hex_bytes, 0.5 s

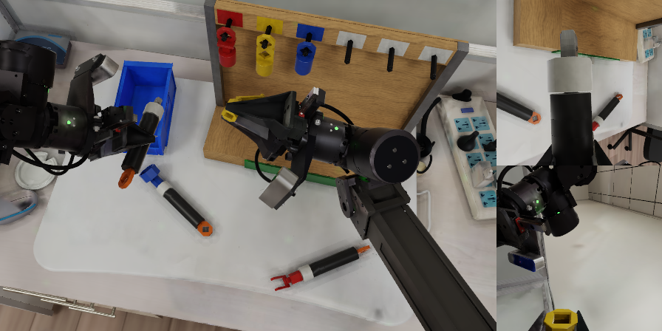R -17 458 278, -95 -29 14, 29 -96 2, 19. L -153 561 290, 66 72 23, 75 -66 -9, 24. Camera 817, 0 91 41, 100 0 0

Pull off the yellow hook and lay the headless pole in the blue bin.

83590E69E800800800FFF9EF5BD982A8B8968D0FFF
